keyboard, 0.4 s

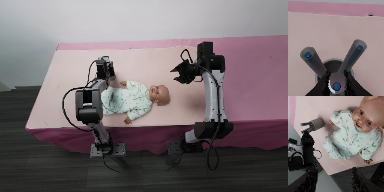R 152 610 484, -57 73 38, 44 66 -61, 42. L -252 793 692, -9 48 87, 99 0 10, 18. Camera 941, 0 86 51, 100 0 0

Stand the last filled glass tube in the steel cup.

L> w1 x6
